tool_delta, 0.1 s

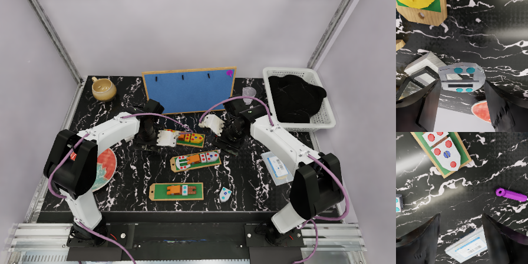R 138 762 422, -29 94 20, 31 -10 94, 54. L -209 821 478, -2 97 25, -10 24 -96, 57. Camera 889, 2 84 54, 100 -2 0

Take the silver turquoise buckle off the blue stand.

R500500500500500500499 L497519510477506536488
